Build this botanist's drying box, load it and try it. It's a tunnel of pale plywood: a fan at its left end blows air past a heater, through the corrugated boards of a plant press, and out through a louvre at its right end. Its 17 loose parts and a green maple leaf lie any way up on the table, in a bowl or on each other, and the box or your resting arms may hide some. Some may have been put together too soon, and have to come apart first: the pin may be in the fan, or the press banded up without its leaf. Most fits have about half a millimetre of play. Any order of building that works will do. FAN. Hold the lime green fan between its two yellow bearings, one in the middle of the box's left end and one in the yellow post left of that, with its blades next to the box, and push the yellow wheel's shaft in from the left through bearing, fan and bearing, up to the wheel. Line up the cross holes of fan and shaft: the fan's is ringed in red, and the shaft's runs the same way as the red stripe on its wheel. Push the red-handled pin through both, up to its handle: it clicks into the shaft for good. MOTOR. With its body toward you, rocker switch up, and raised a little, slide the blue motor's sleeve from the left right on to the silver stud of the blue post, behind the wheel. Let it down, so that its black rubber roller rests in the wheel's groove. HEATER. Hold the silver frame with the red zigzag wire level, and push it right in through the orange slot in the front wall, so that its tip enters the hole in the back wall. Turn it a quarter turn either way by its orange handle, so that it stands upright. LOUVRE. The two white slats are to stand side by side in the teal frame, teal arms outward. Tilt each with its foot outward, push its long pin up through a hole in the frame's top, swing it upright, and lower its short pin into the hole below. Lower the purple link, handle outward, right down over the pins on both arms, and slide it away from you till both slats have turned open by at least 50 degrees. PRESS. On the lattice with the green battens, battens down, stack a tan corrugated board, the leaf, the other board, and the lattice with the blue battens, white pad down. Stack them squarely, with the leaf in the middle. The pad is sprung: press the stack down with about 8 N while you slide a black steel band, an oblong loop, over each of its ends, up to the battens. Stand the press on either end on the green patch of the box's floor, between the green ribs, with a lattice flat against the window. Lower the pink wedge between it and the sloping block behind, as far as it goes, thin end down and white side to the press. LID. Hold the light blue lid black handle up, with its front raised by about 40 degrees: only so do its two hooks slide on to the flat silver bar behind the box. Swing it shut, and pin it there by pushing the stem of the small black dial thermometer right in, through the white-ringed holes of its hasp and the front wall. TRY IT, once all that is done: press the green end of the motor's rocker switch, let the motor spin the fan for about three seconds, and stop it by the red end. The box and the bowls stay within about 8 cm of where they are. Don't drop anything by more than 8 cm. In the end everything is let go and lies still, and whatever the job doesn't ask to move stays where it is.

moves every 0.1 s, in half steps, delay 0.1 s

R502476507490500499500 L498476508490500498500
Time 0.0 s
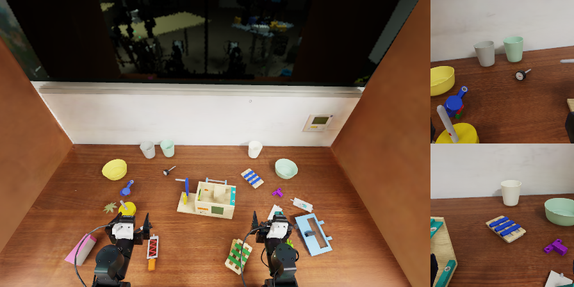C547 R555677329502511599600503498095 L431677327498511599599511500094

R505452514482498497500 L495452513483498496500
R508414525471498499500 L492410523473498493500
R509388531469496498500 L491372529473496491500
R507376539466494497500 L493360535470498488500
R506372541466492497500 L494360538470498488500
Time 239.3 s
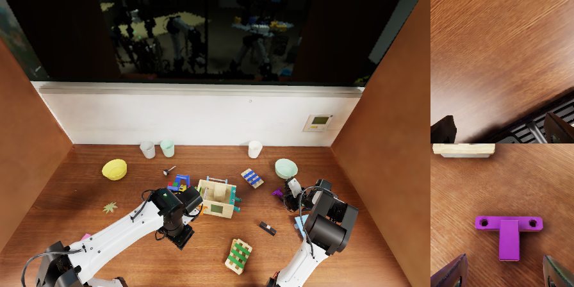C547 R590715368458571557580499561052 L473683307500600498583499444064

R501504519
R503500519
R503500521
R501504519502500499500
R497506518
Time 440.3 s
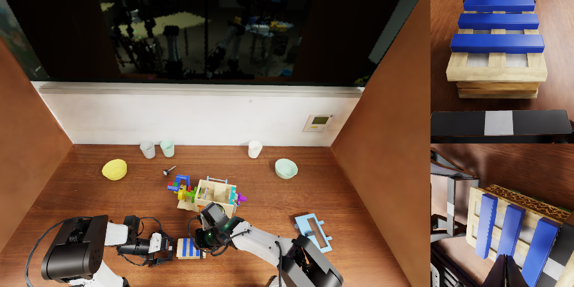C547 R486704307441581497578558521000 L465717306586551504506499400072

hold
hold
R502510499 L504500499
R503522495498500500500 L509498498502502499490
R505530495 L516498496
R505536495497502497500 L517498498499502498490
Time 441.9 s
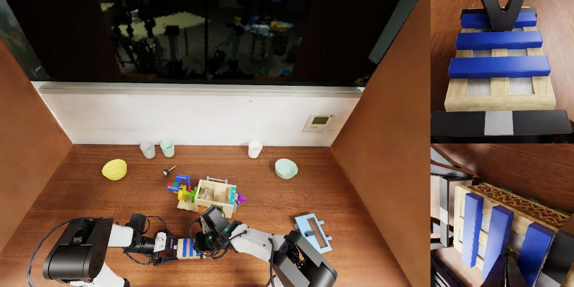C547 R486710306439579496577560521000 L470717307587549503503500400072

R527538484489504485500
R525538484489502487500
R525538484489502487500
R525538484489502485500
R527540484491502485500
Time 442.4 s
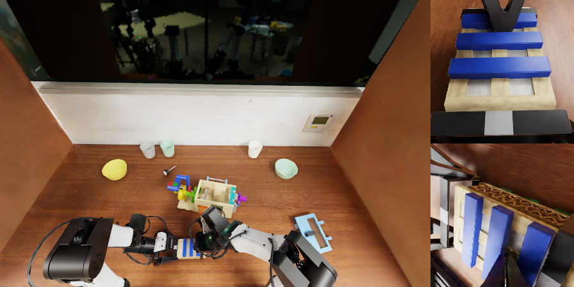C547 R486710306439579496577560521000 L470717307587549503503500400072

R527538484491502485500
R527538484489502485500
R525538484489502485500 L503504497
R525538484489502487500 L505504495500500502490
R525538484491502487500 L510504494
R527538484489502485500 L511502497
R527538484489504485500 L511500499
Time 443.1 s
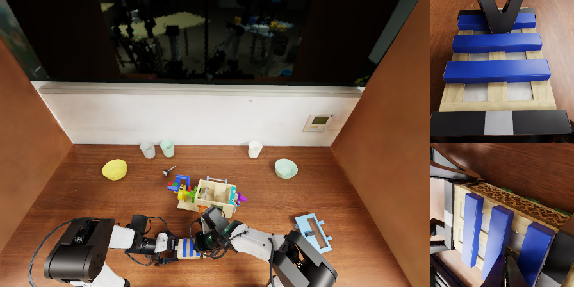C547 R486710306439579496577560521000 L471717307587549503503501400072

R527538484489502485500 L510500501
R527538484489502485500 L506500500
R525538484491502485500
R525538484491502487500
R527538484489502485500
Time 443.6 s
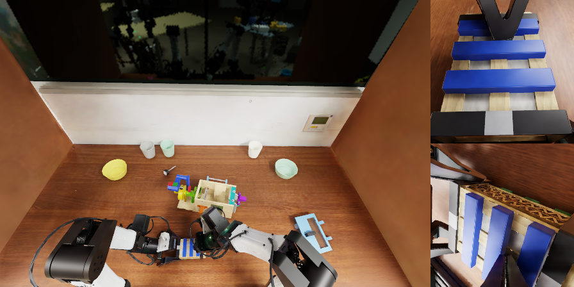C547 R486710306439579496577560521000 L473717307587549502503500400072

R527538484489502485500
R527538484489502485500
R525538484491502487500
R525538484491502487500
R527538482489502485500
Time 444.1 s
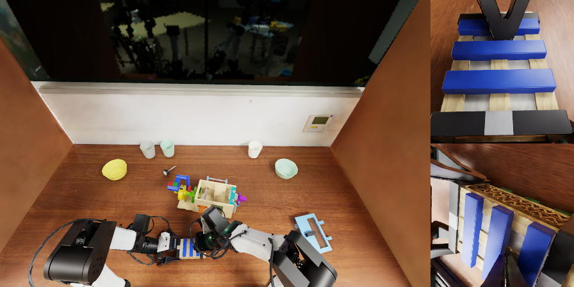C547 R486710306439579496577560521000 L473717307587550503503499400072

R527538484489502485500
R527538484489502485500 L503500497
R525538484491502485500 L505502495
R525538484491502485500 L510502494
R527538484489502485500 L514500495
R527538484489502485500 L516500496
